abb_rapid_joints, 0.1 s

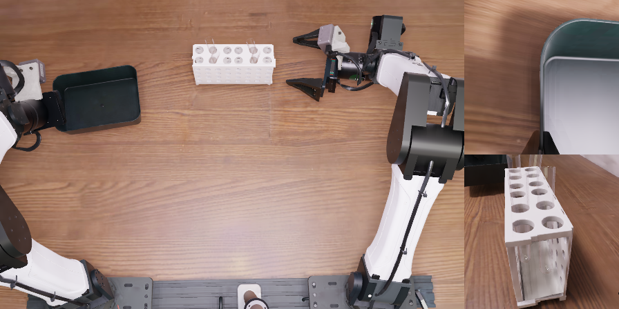R joints -8 136 85 -16 -80 -66, 468 -140 86, 19 97 -16, 98 -20 -1, 96. L joints 24 103 57 -18 16 9, 381 363 59, 48 -9 -87, 15 -97 18, 1. Camera 44 -11 906, 26 1 -97, -1 -100 -1
T_ROB_R: MoveAbsJ [-8.0,136.1,84.8,-16.1,-79.8,-66.1], vmax, fine, tool0;
T_ROB_R: g_MoveTo 96.2;
T_ROB_L: MoveAbsJ [24.0,103.2,57.1,-18.5,15.8,8.8], vmax, fine, tool0;
T_ROB_L: g_MoveTo 1.4;

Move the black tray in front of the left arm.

T_ROB_L: MoveAbsJ [25.7,104.4,58.9,-17.3,14.4,6.4], vmax, fine, tool0;
T_ROB_L: g_MoveTo 0.0;
